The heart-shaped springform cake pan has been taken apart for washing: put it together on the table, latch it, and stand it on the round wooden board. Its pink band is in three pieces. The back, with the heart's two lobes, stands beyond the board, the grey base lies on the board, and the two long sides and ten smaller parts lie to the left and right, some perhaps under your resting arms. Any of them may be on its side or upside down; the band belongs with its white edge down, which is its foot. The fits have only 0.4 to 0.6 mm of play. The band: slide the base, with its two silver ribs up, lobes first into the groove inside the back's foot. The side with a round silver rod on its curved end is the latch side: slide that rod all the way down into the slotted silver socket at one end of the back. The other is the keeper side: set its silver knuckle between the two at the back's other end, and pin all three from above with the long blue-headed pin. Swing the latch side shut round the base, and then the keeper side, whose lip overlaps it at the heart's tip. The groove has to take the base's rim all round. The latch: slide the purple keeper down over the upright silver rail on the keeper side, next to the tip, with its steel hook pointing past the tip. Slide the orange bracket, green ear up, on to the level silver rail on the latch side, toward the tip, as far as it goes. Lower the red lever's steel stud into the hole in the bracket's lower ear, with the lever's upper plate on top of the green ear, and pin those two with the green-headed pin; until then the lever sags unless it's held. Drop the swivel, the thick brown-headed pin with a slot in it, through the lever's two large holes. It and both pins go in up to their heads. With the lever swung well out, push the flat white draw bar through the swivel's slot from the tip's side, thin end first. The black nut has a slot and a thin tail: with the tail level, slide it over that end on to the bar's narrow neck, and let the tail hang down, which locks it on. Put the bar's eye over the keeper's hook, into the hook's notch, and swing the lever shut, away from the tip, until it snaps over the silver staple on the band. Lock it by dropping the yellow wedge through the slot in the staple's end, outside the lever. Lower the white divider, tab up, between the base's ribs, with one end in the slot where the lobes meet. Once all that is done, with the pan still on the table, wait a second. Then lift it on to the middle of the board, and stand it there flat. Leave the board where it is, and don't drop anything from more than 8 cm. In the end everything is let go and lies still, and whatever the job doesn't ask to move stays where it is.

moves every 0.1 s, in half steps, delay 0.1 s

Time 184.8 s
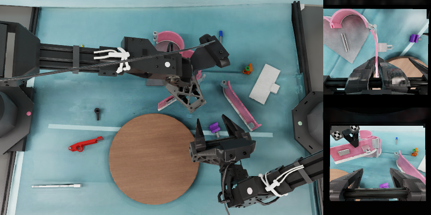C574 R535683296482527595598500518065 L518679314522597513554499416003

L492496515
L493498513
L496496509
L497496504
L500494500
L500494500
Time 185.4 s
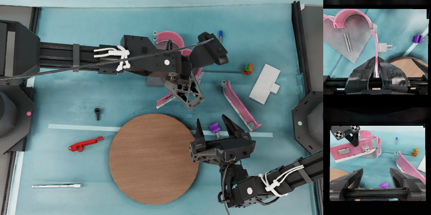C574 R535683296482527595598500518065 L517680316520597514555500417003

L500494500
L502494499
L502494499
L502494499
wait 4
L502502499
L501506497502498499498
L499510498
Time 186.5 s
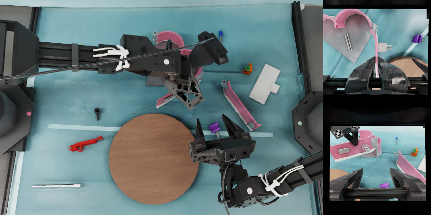C574 R535683296482527595598500518065 L517679316521597514555500417003

L499512498
L498510496
L498508496
L497510495
L498512496
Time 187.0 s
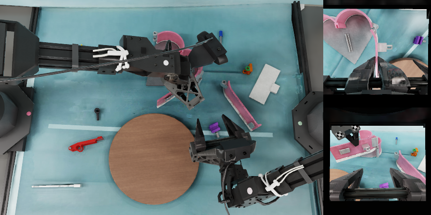C574 R535683296482527595598500518065 L517680316521596515556501417003

L498514496
L498514496
L498514496
L498516496
L498514496
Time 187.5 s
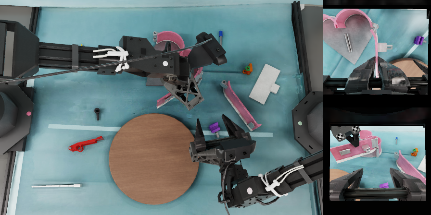C574 R535683296482527595598500518065 L517681316522596515556500417003

L498512496
L498512496
L498510496
L498512496
L500510496
L500508496
L499504498
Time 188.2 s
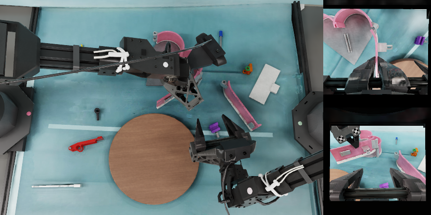C574 R535683296482527595598500518065 L517682316521597515556501417003

hold
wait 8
L502504499500498500498
L502510499
L503514501
L504514500
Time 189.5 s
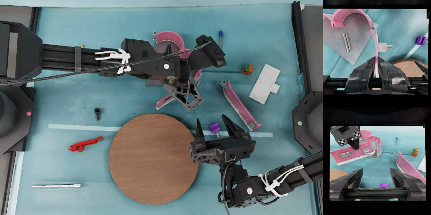C574 R535683296482527595598500518065 L517684316520597515557501418003

L503522501
L502522499
L502518499
L503514501
L503514501
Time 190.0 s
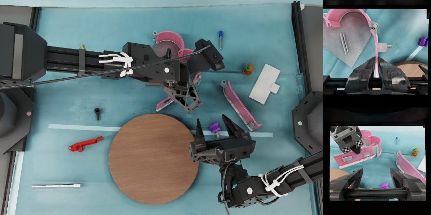C574 R535683296482527595598500518065 L517688316520597515557501417003

L503514501
L502514499
L501512502
L502510504
L501506502
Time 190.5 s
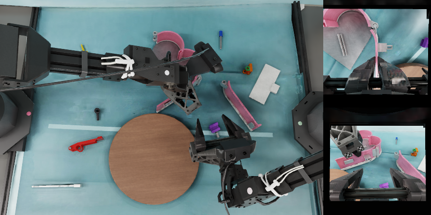C574 R535683296482527595598500518065 L517691316521597515556501417003

hold
hold
hold
hold
L499500503
L501498502
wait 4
L498498505500508500498
L496498509500516500498
L494498514500522500498
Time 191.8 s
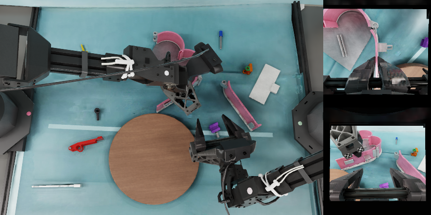C574 R535683296482527595598500518065 L517692316521597515554501416003

L492498515500524500498
L493498517500526500498
L491498518498526501498
L491498518497526499498
L492498520497526499498
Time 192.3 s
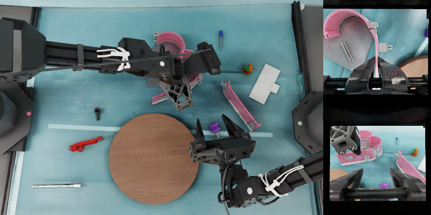C574 R535683296482527595598500518065 L516692319524597510536501407003

L496498513500516500498
L496498513500514500498
L495498516500520500498
L496496515500516500498
L496498515498514501498
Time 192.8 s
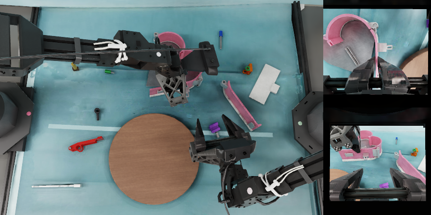C574 R535683296482527595598500518065 L515692322525597506519501402003

L496498515498518501498
L497498513497512499498
L499498507
L498498505
L499498507
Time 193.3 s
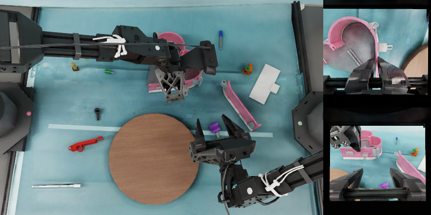C574 R535683296482527595598500518065 L514692323526597504511501401003

L499498507
L498498505
L500498504
L500498504
L500498504
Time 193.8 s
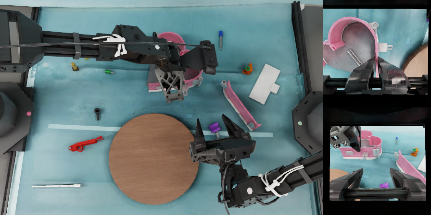C574 R535683296482527595598500518065 L514692323526597503511500401003

L500498504
L500498504
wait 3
L501498502502502499498
L501498502502504499498
L501498502500506500498
L500500504500506500498
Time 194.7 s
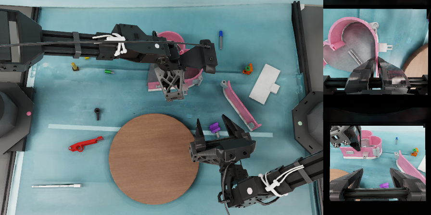C574 R535683296482527595598500518065 L514692324526597503510500401003

L501498502500506500498
L504498503500506500498
L504498503502506499498
L504498503502506499498
L504498503500506500498
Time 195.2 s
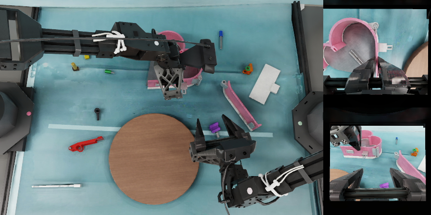C574 R535683296482527595598500518065 L514692325525597502506501400003

L504498503500508500498
L505498502
L506500499
L508500498
L508500498
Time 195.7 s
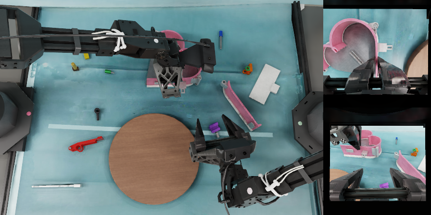C574 R535683296482527595598500518065 L513692325525597501503500400003

L507498496
L505498497
L504500498
L503500496
L503498496
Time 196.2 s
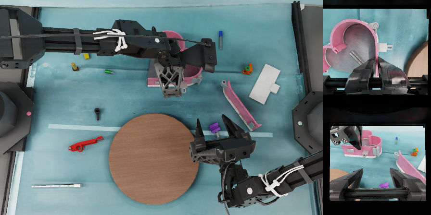C574 R535683296482527595598500518065 L514692326525597501503501400003

L502502495
L501500497
L503500496
hold
hold
L499500498500500500514
L500500500500500500509
L499500498500500500505
hold
L496502497
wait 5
R501498502498496501500 L495488498
R502496504496490502500 L490474498
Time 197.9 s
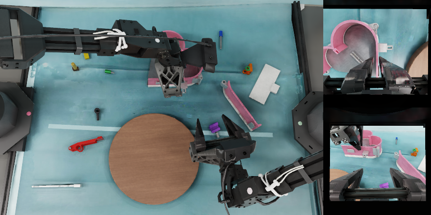C574 R535683296482527595598500519065 L514691326525597502503501400012

R504492504492482506500 L487460497
R504484503489478510500 L488452499
R507482501483472511460 L465452493
R510484502479468511460 L443454488
R506488499484476508466 L453468492
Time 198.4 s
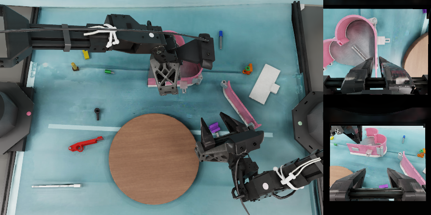C574 R536682297465534587593508535032 L508683324525597501502501400012

R506490499486480507485 L451472491
R507492501486480507495 L440472487
R510492502481476507500 L430464486
R513492503476474510500 L431464487
R513492504471472510500 L434470488
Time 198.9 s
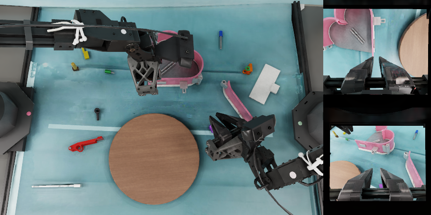C574 R537680296448542574585519548017 L496675321526597502502501400012

R515492508468474512500 L457486495
R518494509467474510500 L479498499
R519496506464476509500 L490506503
R519496506464478509500 L495506503
R521498507462478508500 L496506502
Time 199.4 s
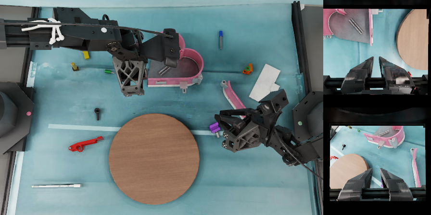C574 R540678297432552552573539556017 L491673320526596502502501400012

R524500508461480506500 L499504503
R524500508462482504500 L497504504
R528504506461484502500
R530506507460484496500
R533508508462484490500
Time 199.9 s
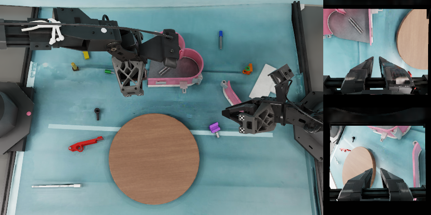C574 R544676298423559524562561549017 L490673320526597502502501400012

R535512507463486480500
R537516506467486474500
R534516505470488466500
R528508506477486462500
R521508507483484462500
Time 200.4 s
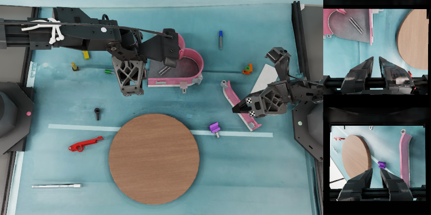C574 R551678300433574499568563537017 L490673320526597502502501400012

R520508508484484459500
R518510509486486458500
R517510507487486457500
R514510506490486458500
R514510506492486457500
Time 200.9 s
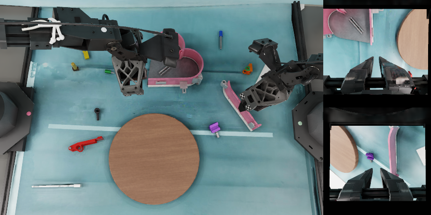C574 R557680301459590484580544541017 L490673320526597502502501400012

R511510508494486456500
R511510508496486457500
R504506504497490472500
R505506502497490472500
R507508501497488468500
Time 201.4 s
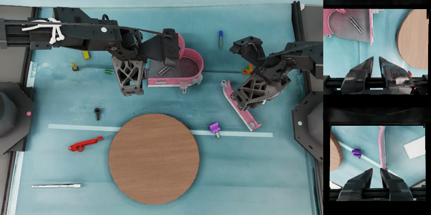C574 R560682303490597479586519548017 L490673320526597502502501400012

R504506500498492474500
R502504499499492480500
R501504502499494480500
R500504500499494480500
R500504500499494480500
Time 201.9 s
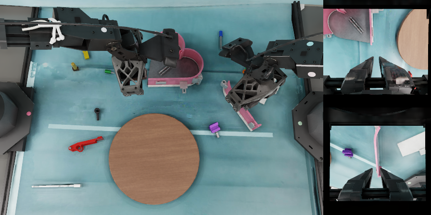C574 R562684304508597479585504553017 L490673320526597502502501400012

R499504498500496487500
R496502497499498494500
R494500496
R494498496
R496500496
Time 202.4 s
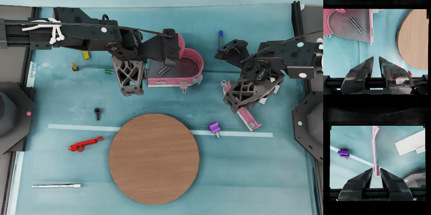C574 R562684304514597480584500554017 L490673320525597502502501400012

R494500496
R496500497
R498500496
hold
hold
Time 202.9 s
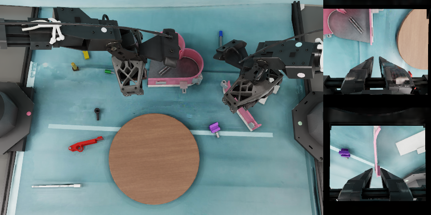C574 R562684304514597479584500555017 L490673320525597502502501400012

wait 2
R503512496
R504522496
R508524494
R513524494
R514524493
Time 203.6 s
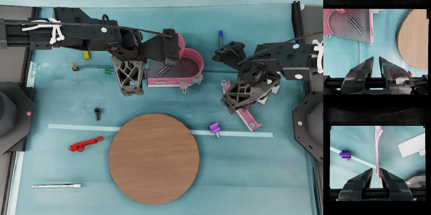C574 R561686303513597479584500554017 L490673320525597502502501400012

R513518494
R513516494
R513516494
R513516494
R513516494
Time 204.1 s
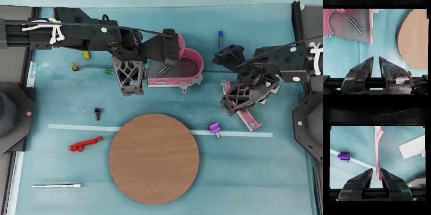C574 R561689303513597479584500554017 L490673320525597502502501400012

R514516493
R514516493
R513514496
R513510496
R512508496
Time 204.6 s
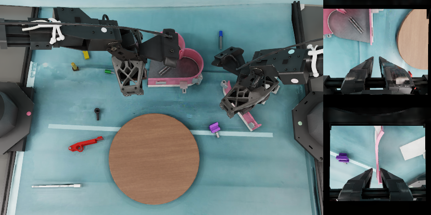C574 R562691302513597479584500554017 L490673320525597502502501400012

R512508496
R512506496
R512506496
R510504497
R506502499
hold
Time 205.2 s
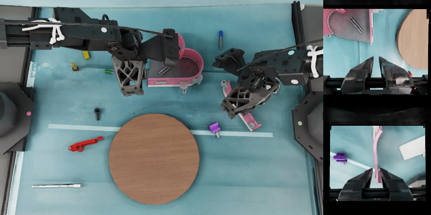C574 R563692302514597479584500554017 L490673320525597502502501400012

hold
R500500500502498499489
R500500500500498500489
hold
hold
